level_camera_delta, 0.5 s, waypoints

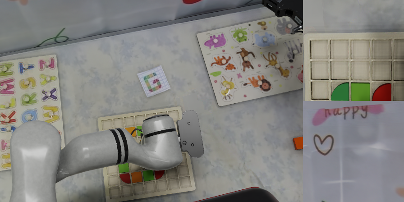R 283 737 475, -46 24 85, 88 2 47, 64. L -14 957 141, -9 99 7, 14 8 -99, 27. Camera 976, 0 96 28, 100 0 0

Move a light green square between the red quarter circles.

L500485497492500490503
